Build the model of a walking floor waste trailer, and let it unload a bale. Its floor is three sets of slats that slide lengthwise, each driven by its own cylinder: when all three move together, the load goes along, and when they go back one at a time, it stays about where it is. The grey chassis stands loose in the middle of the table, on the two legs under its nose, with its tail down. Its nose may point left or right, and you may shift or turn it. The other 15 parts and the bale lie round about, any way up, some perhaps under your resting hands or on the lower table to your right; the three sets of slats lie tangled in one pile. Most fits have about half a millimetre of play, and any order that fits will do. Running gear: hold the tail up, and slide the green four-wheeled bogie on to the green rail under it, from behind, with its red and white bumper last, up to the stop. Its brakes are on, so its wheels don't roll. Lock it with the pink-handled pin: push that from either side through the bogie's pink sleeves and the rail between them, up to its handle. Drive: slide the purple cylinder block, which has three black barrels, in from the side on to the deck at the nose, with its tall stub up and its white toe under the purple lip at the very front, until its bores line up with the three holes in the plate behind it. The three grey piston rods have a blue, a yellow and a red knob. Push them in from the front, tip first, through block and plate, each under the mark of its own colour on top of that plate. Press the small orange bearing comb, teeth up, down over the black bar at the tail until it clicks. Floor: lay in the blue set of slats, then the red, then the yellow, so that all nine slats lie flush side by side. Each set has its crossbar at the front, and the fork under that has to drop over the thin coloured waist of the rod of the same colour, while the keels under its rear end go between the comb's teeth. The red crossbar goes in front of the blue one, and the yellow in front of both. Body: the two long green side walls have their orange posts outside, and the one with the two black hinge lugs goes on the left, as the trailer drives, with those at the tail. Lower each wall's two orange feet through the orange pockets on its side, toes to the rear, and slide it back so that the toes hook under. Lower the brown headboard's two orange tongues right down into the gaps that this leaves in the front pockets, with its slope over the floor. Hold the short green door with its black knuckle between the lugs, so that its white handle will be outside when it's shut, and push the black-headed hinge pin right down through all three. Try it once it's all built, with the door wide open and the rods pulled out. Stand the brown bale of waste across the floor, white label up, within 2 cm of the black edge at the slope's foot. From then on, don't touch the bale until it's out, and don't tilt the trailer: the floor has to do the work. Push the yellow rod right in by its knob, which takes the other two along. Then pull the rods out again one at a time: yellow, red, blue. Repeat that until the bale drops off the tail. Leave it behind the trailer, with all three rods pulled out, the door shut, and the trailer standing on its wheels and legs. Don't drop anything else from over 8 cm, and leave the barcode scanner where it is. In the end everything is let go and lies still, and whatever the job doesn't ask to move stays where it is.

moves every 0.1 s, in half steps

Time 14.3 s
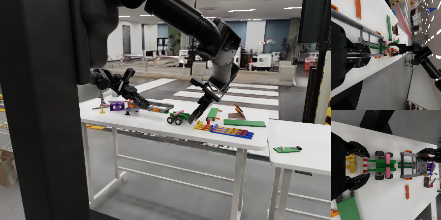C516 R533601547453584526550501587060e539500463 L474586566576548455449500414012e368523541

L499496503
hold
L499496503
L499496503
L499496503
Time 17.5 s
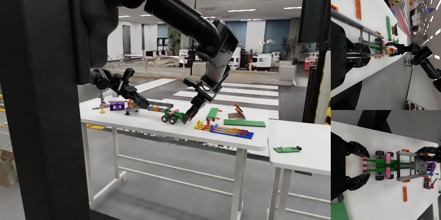C516 R526602551454585526551501586060e538501463 L474586566576547455449500414012e367522542

R475492517
R477492516
R480492514
R483492510
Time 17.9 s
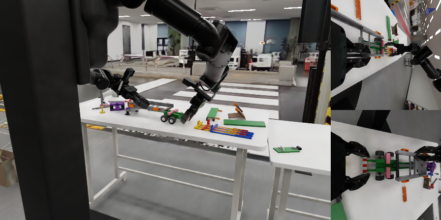C516 R525602551455585526551501586060e538501464 L474586566576547455449500414012e367522542

R483492510
R483492510
R483492510
R485492509
R485492509
R478492513
R473492516
R468492521
R468492521503498501490
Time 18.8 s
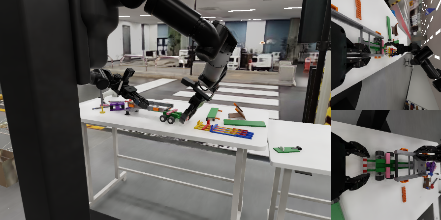C516 R523602552455586526551501586060e538501464 L474586566576547455449500414012e367522542

R462492523
R458490523 L502500496
R454490525504496502490 L501502495
R448490526504496502490 L503502493
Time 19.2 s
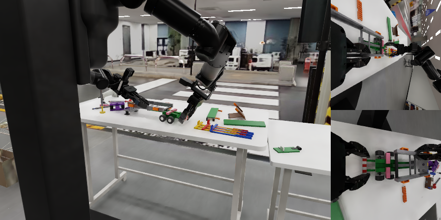C516 R523602554458587525552500585060e538502465 L474586567576547456450500413012e367522542

R445490528503496505490 L504502491
R500500500500500500490 L500500500500500500490
R500500500 L500500500
hold
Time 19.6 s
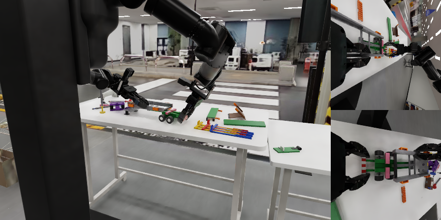C516 R521602554458587525552500585060e538502465 L473586568577547456450500413012e367522542

hold
hold
R493498504
R486498508
R482498513499500498490
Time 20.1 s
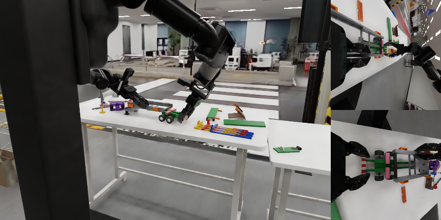C516 R521602555460588525553500585060e538502465 L473586568577547456450500413012e367522542

R475498517
R469496518
R465496519503496501490 L500500496
R461496521504496502490 L501500495
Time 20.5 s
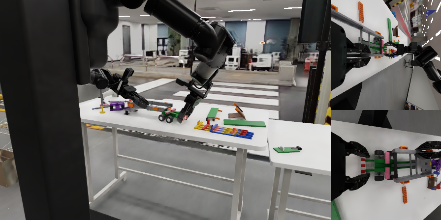C516 R521602556462589523553500585060e537502466 L473586569577547456451500413012e367522543

R500500500500500500490 L500500500
R500500500 L500500500
hold
hold
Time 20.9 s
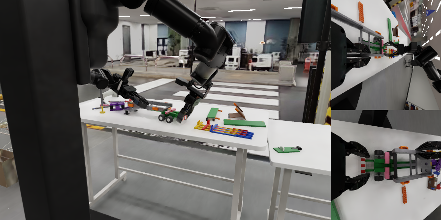C516 R520602556462589524553500585060e537502467 L473586569577547456450500413012e368521543

hold
R490500506
R485498509500498500490
R478498513
R473498516
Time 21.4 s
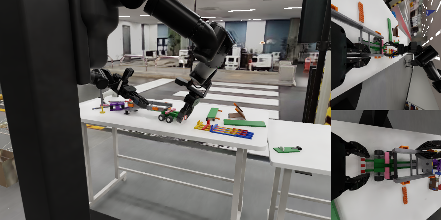C516 R520603556463590522553501585060e537503468 L473586569577547456451500413012e368521543

R467498520503498501490
R462496523 L501500497
R500500500500500500490 L500500500
R500500500 L500500500
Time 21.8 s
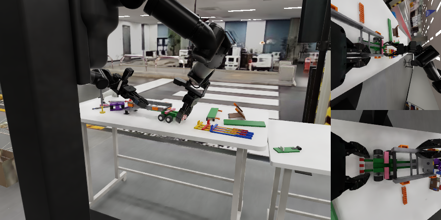C516 R520603557464591522553500585059e536503469 L473586570577547456450500413012e368521543

hold
hold
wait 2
R494498506499500498490
R487498510
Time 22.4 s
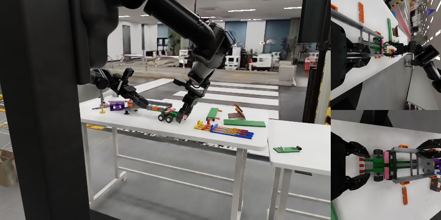C516 R520603557465591521553501585059e536503469 L473586570576547456450500413012e368521543

R482498513
R477496516
R472496519
R466496521
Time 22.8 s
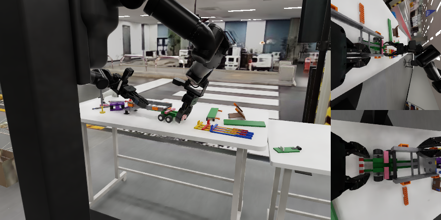C516 R519603558467592520554501584059e536504470 L472586570577547456451500413012e368521543

R462496523503496501490
R456494524 L501500495
R500500500500500500490 L500500500
R500500500 L500500500
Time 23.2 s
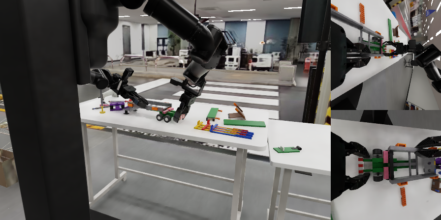C516 R517603560467592520553501585059e535504471 L472586570576547456450500413012e368521543

R510500497
R505500501
R505500501
R500500504
R493500509
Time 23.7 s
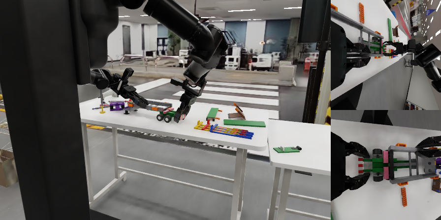C516 R517603559467593519553501585059e535504472 L472586570576547456450500413012e369521544

R488498512501500497490
R482498513
R477498516
R472498519
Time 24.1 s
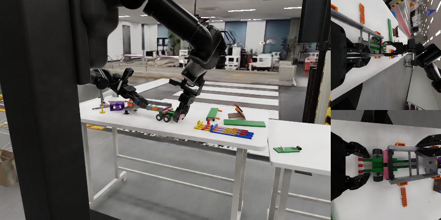C516 R516603561469593519554501584059e534505473 L472586571577547456450500413012e369521544

R472498519
R474498515
R500500500500500500490
R500500500
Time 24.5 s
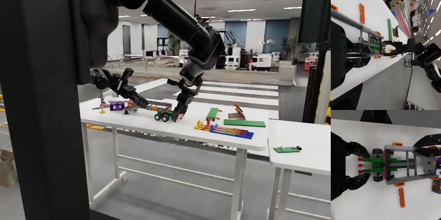C516 R514603561469593519553501585058e533505474 L472586570576547456450499413012e368521544

R512500493
R510500494
R509500495
R508500498
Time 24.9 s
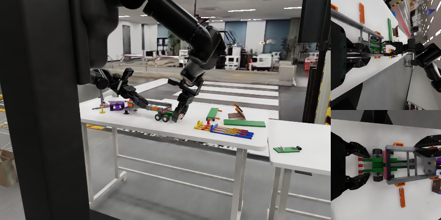C516 R515603561469593519553501585058e534505473 L472586570576547456450499413012e368521544

R506500499
R499500503
R494500506
R487500510
R480500514
R500500500
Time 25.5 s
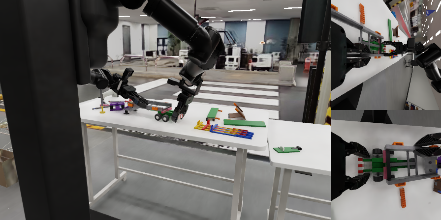C516 R515604561470594518554501584058e533505474 L472586571577547456450500413012e368521544

R500500500500500500490 L500500500
hold
hold
hold
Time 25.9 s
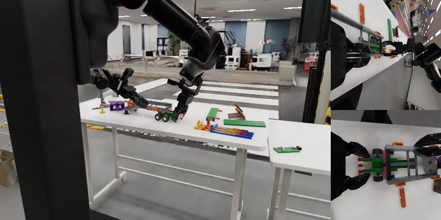C516 R515604561470594518554501584058e533505474 L472586571577547456450500413012e369521544

hold
R491500505
R485500509
R479500512
R474500515
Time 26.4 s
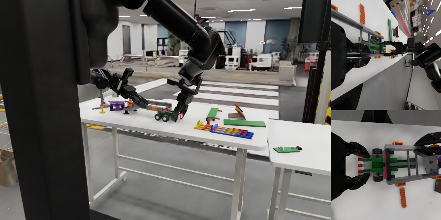C516 R515604561471594517554502584058e533506475 L472586571576547456450500413012e369521544

R500500500500500500490 L500500500
R500500500
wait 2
R491500505
R485500509
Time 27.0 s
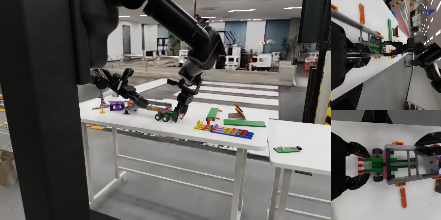C516 R515604561471594517555502584058e533506474 L472586571576547456450500413012e369521544

R479498515
R473498516
R500500500500500500490
R500500500 L500500500
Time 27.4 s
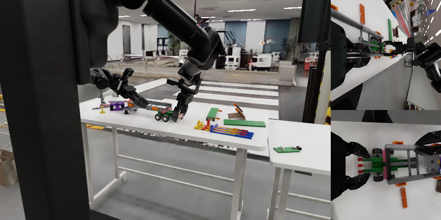C516 R515604561472595516555502584058e532506475 L472586571576547456450499413012e369521544

hold
hold
hold
R498498501500500500514
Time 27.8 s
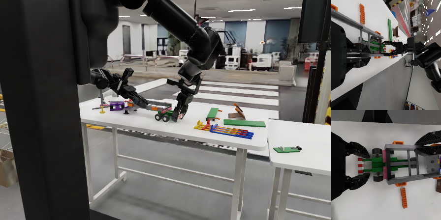C516 R515604561472595516555502584058e533506475 L472586571576547456450500413012e369521544

R498496501500500500510
R513486495504498502509
R526478494508496505500
R534476491508498505500
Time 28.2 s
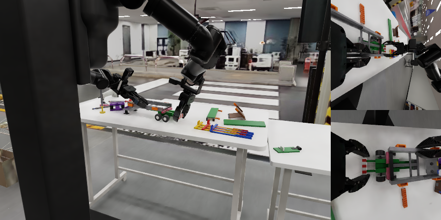C516 R518602559470594517553502585067e534504472 L472586571576547456450499413012e369521544

R520484498505498504500
R516486500
R514486501505498504500
R519486500507498503500
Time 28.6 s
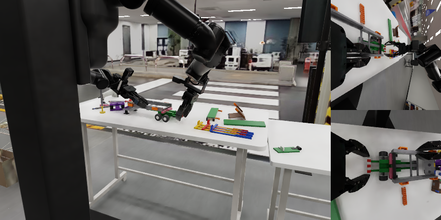C516 R520600557467593518551502586067e536503469 L472586571576547456450499413012e369521544

R519490500
R515490502504500502500
R514488501507500503500
R516488500
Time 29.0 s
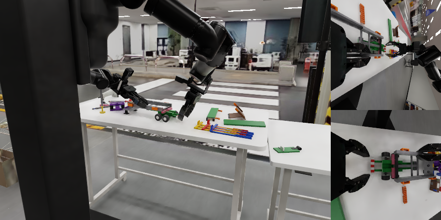C516 R523599556465592519551501586067e537502467 L472586571576547456450499413012e369521544

R511492503503500501460
R503492510503498501460
R502492511503500501460
R502492511503500501478
